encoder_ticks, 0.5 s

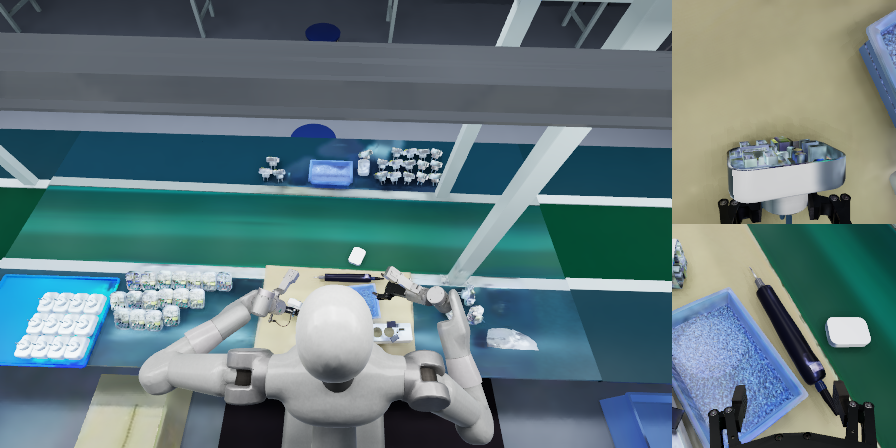R joints -15 39 9 -123 3 31 62, 367 -161 179, 43 67 -61, 89 -43 17, 71. L joints -17 62 49 -118 -98 49 34, 303 169 31, 20 -32 -93, -36 -90 24, 34. Camera -134 7 1383, 54 1 -84, 3 -100 1
1882,2491,2146,645,2083,2398,2752,71,1857,2753,2610,701,933,2605,2431,34

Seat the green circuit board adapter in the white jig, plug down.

1942,2500,2102,668,2090,2437,2769,71,1851,2767,2597,679,899,2613,2451,19
